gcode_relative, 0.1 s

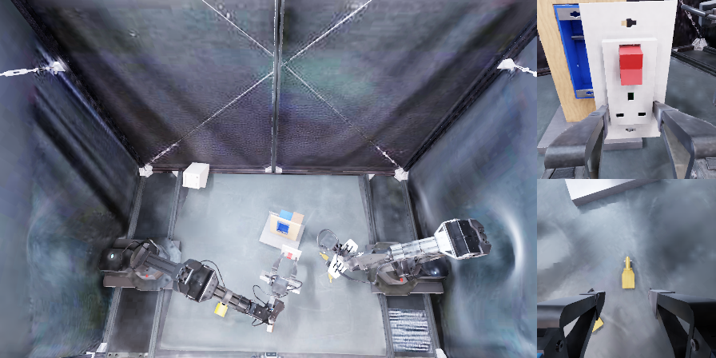R 29 -231 47, 24 30 -92, 78 -62 0, 42. L 14 -61 113, 94 -35 -1, -35 -94 1, 42. Camera -219 18 1251, 44 0 -90, 2 -100 1

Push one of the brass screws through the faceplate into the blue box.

T1 G91 G1 X0.0 Y0.0 Z0.0 A0.0 B0.0 C0.0 S41.6
T2 G91 G1 X1.2 Y-0.1 Z0.1 A0.0 B0.0 C0.2 S0.4
